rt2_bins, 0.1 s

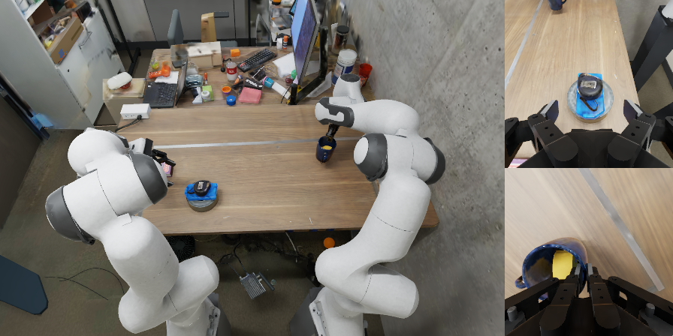R 677 -346 133, -1 0 -100, 81 -58 -1, 6. L 466 329 205, 0 -71 -70, -100 1 0, 85. Camera -185 45 1152, 57 -2 -82, -5 -100 -1

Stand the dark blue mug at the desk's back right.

0 131 125 127 128 128 135 254 128 128 128 128 128 128 0
